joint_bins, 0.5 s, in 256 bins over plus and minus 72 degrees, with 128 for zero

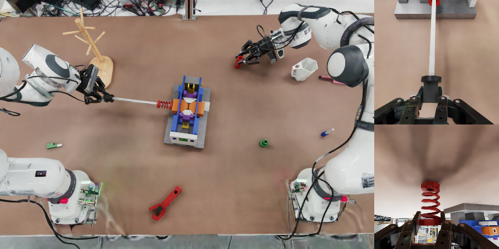R joints 2 51 4 -87 62 109 45, 629 -251 65, -19 85 -50, -97 -22 -1, 34. L joints 0 1 -6 -150 -50 139 135, 393 402 101, -7 -51 -86, -99 14 0, 24. Camera -86 22 1039, 34 0 -94, -1 -100 0

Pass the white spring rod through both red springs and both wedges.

128 118 128 122 127 125 128 0 128 128 128 128 128 128 128 1
